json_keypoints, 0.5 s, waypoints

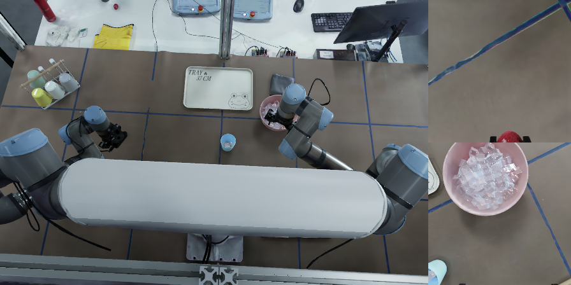R 429 -258 277, 0 0 -100, -44 -90 0, 88. L 393 512 103, 0 0 -100, -86 51 0, 30. Camera -173 14 1633, 36 1 -93, 4 -100 1
{"right": {"points": [429.0, -257.8, 397.4, 452.9, -209.9, 277.3, 405.0, -306.2, 277.6]}, "left": {"points": [393.0, 512.0, 223.1, 371.4, 525.1, 103.2, 414.6, 499.6, 103.1]}}

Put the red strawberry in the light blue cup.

{"right": {"points": [428.9, -258.1, 397.5, 452.8, -209.8, 277.5, 404.8, -306.4, 277.6]}, "left": {"points": [397.4, 433.4, 319.0, 388.8, 438.7, 199.0, 406.1, 428.5, 198.9]}}
